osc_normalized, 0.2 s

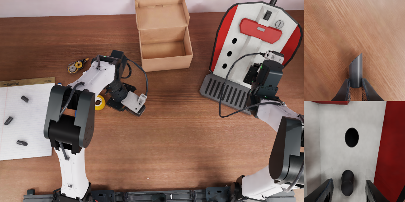R 433 -382 104, 76 -39 -52, -43 -90 3, 35. L 318 99 21, -26 -30 -92, -83 56 6, 12. Camera 18 25 913, 35 -1 -94, -3 -100 0

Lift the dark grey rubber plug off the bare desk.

[-0.029, 0.003, 0.003, 0.000, 0.000, 0.000, 0.22, 0.006, 0.000, 0.051, 0.001, -0.016, 0.000, 0.88]
